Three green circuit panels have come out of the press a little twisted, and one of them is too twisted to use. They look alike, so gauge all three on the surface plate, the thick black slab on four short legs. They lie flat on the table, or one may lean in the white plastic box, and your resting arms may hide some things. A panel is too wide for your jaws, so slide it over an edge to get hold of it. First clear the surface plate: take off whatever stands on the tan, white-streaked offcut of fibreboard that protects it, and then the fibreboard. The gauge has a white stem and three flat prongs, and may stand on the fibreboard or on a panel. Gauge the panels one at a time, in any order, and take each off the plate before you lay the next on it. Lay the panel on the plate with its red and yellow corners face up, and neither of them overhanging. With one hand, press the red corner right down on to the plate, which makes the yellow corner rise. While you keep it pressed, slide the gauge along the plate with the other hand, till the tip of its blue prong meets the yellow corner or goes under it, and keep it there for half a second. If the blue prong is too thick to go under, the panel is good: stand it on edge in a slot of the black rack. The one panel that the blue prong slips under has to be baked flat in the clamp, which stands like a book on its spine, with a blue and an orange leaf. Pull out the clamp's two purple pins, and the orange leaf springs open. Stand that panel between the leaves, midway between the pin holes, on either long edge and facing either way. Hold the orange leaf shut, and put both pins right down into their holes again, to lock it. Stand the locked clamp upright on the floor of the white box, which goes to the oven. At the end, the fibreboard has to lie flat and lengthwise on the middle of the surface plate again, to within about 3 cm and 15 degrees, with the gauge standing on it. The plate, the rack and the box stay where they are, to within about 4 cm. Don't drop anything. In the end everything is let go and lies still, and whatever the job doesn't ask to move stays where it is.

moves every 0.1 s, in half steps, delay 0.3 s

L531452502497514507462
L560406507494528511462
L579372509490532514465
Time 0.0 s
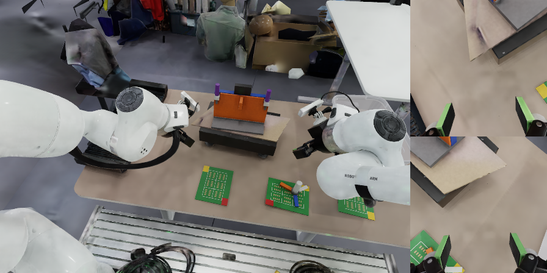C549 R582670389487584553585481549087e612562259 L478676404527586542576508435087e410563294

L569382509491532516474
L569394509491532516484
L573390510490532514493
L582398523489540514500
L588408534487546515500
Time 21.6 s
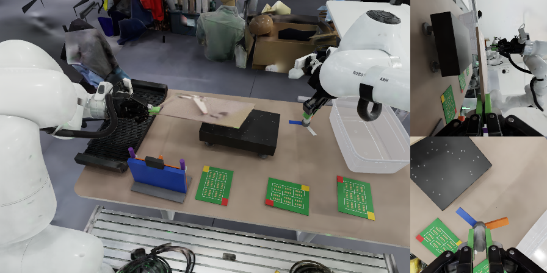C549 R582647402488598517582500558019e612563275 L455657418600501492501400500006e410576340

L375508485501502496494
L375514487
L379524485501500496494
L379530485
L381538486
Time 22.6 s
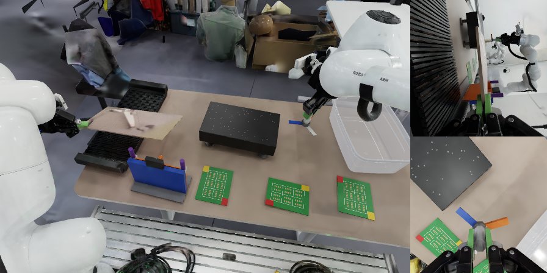C549 R582647402488598517582500558019e612563275 L390672413600502496502400500006e385597355

L448550494
L483548497
L506530499
L502516498
L495494495
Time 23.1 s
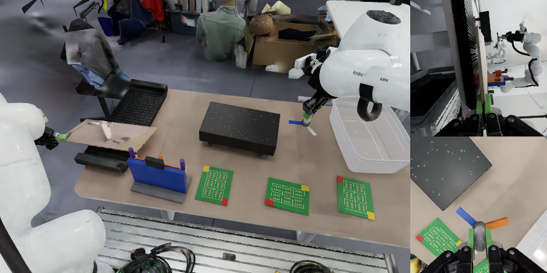C549 R582647402488598517582500558019e612563275 L368688411600501497501400500006e369616359

L495492495
L499490496499500496530
L499490496499500496530
L499490496501500496528
L499490496501500496519
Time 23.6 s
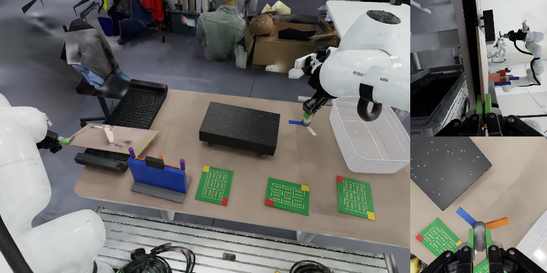C549 R582647402488598517582500558019e612563275 L369692411600501496501400500007e368619360

L497492496500500498511
L500494498
L500496500
hold
hold
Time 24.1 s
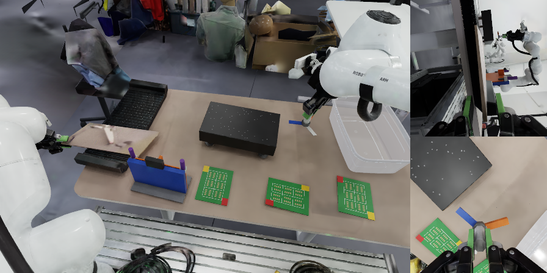C549 R582647402488598517582500558019e612563275 L368691411600500496500400500036e368619360

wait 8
R539486492 L462496501
R579472485 L423494503
R606460478 L421450501502502500539
R595462478 L449412502504504497539
R586470481 L538408499518518499536
R590470483 L598432489530530498528
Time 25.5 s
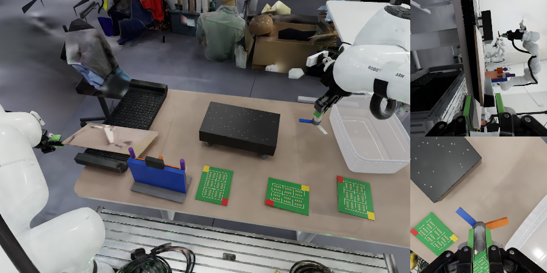C549 R592643401488598517582500558019e615563272 L359689411600500496500400500037e364622358

R555480487 L632462477534536496519
R513492495 L624462478534534498511
R488506502 L611456473536534497500
R498504502 L613456474536534497500
R506498501 L619460475534536498500
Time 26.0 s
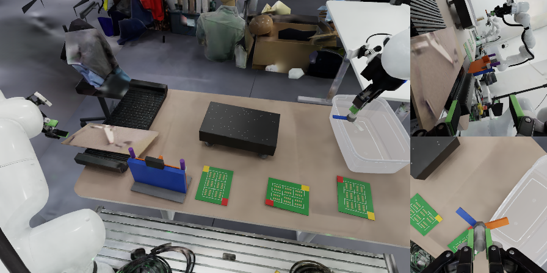C549 R612636397488598517582500558019e619562266 L375671408596499474493403479074e371611357

L619460475536534495500
L617460473536534495500
L615462474536534497500
L617468475536536497500
L620470477536536497500
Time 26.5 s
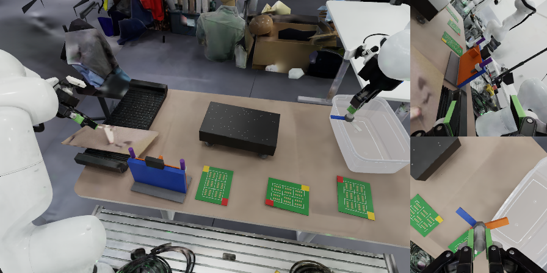C549 R611636397488598517582500558019e619562266 L405658402583509445478415452075e389593354

L620476477536534495500
L619478475538534495500
L619484475538536495500
L620490477538538497500
L622498479538536497500
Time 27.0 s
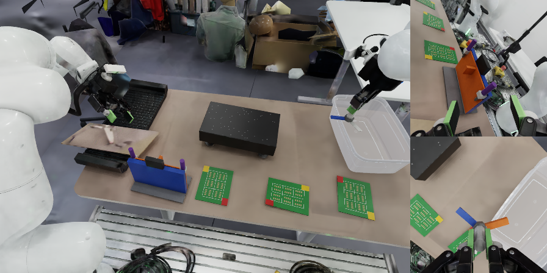C549 R611636397488598517582500558019e619562266 L437650397562528427455436438075e405580345

L620502479538536495500
L620506477538536495500
L620512479538538497500
L621518481538536497500
L621520481538536495500
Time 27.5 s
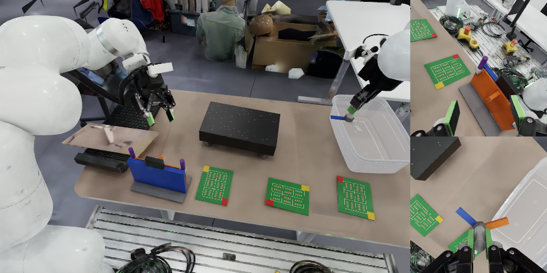C549 R611636397488598517582500558019e619562266 L469647391537553424431461439075e417574336

L617526484536536495500
L617530484536536497500
L619536485536536495500
L619542485538536495500
L617542486538536495500
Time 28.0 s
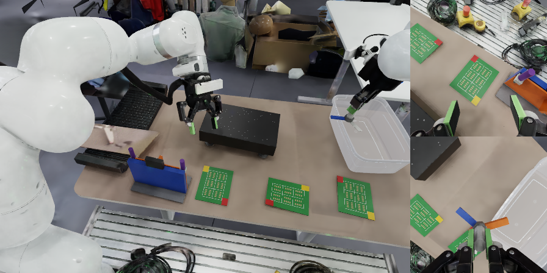C549 R611636397488598517582500558019e619562266 L502652386515577438411483457075e428573331

L617542486536536495500
L616544488536534495500
L616546490536534495500
L619542485536536497500
L619540485536534497500
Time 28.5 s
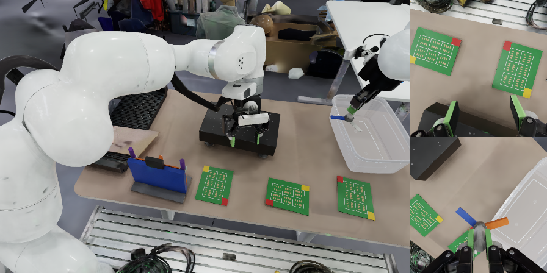C549 R611636397488598517582500558019e619562266 L533662381502593464401497487075e440577331

L620544489536534495500
L618546488536534495500
L578568493524522497500
L538590499512510500500
L504560509
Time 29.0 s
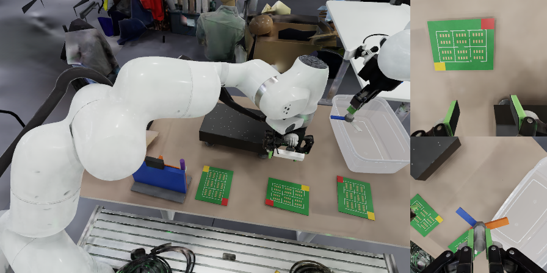C549 R611636397488598517582500558019e619562266 L565674377500600497402501520075e455585331

L501516504
L499484496
L499494496
L500506498
hold
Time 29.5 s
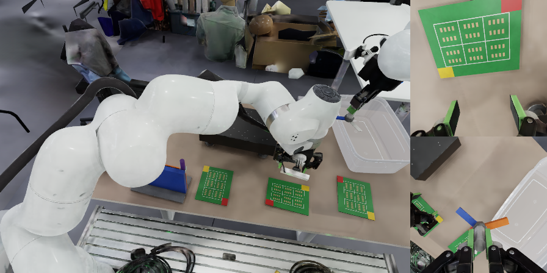C549 R611636397488598517582500558019e619562266 L573686377501600505404500528075e462592332

hold
hold
L500532498
L501566496
L506574497
L504556501
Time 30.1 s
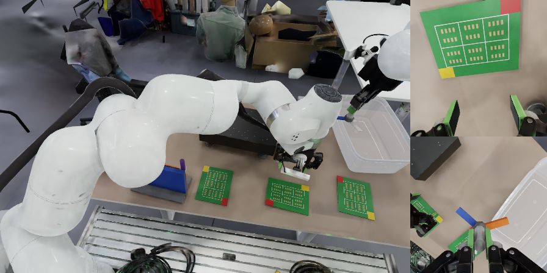C549 R611636397488598517582500558019e619562266 L572687376501600505404499528075e462592332

L501516504
hold
hold
hold
L500502500
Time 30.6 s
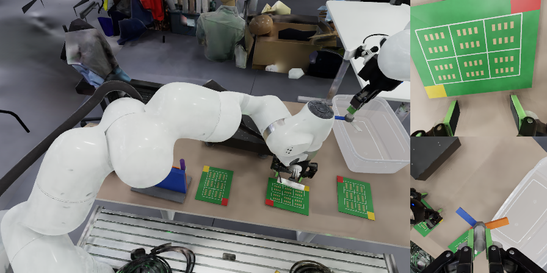C549 R611636397488598517582500558019e619562266 L573699376501600505404499528075e464595334

L500506500
L500508500
L502510500
L502508500
L500508500
L500510500
L500512500
L500500500
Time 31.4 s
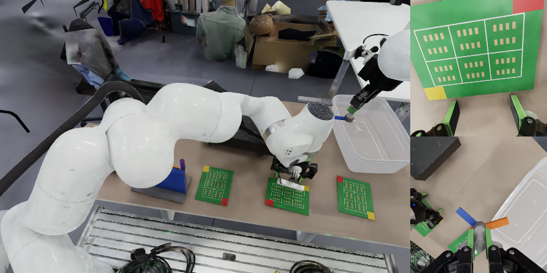C549 R611636397488598517582500558019e619562266 L573700376501600505404499528075e465596334

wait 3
L499500494
L496502489
L495502485
L495502483500502500500
L497502484500504498500
L499502484500506498500
L497502484500506500500
L497502484498506500500
L497502484498506500500
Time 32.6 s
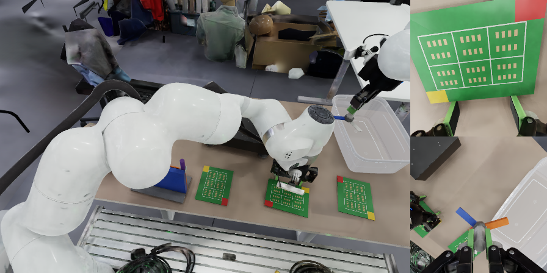C549 R611636397488598517582500558019e619562266 L572700372501600505404500529075e464594333

L497502484500506500500
L497502484
L497502482500506500500
L497502484498506500500
L495502485500506500500
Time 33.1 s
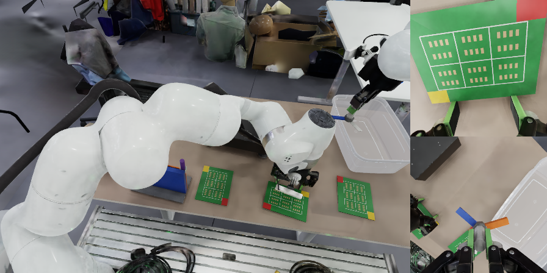C549 R611636397488598517582500558019e619562266 L572700369501600505406499534075e463593332

L495502485500506500500
L495502483
L497502484498504498500
L495502487500506498500
L495502485500506500500
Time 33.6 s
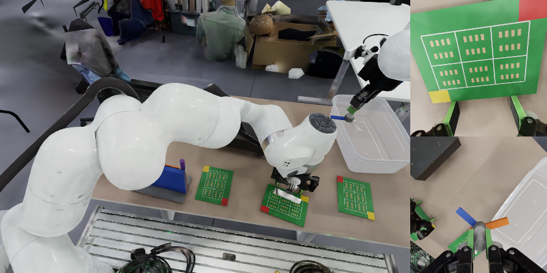C549 R611636397488598517582500558019e619562266 L571700365501600505408499539075e462591331

L495502483500506500500
L497502484498506500500
L495502485498506500500
L495502485
L493502483500506500500
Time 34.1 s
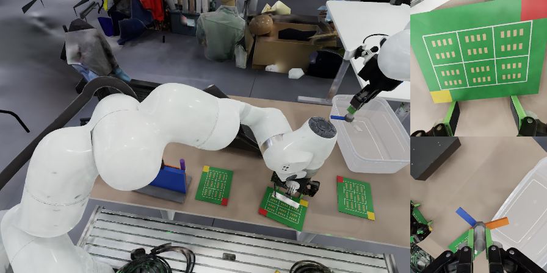C549 R611636397488598517582500558019e619562266 L571700361502600505410499543075e461590330

L493502483500506500500
L495502485500506500500
L495502485
L495502485500506500500
L493502485500506500500
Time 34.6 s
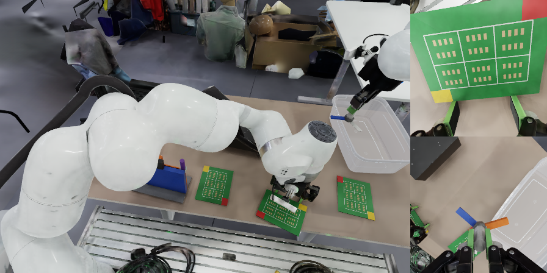C549 R611636397488598517582500558019e619562266 L569700358502600505412499547075e460588329

L493502485500506498500
L497502493
L497502496
L500482500
L500464500
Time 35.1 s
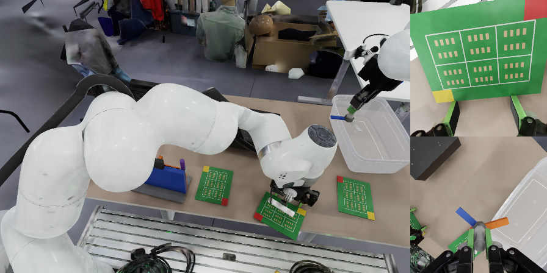C549 R611636397488598517582500558019e619562266 L569700354502600505414499551075e459587328

L491434485
L480422471
L477418464
L476422468
L486460482
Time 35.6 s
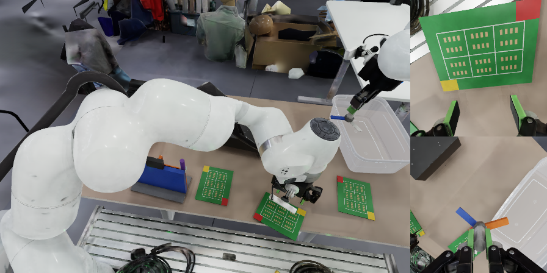C549 R611636397488598517582500558019e619562266 L568693354503600505414500551075e457584326

L495492493
L502512500
L502504502
L500496500
L498496498
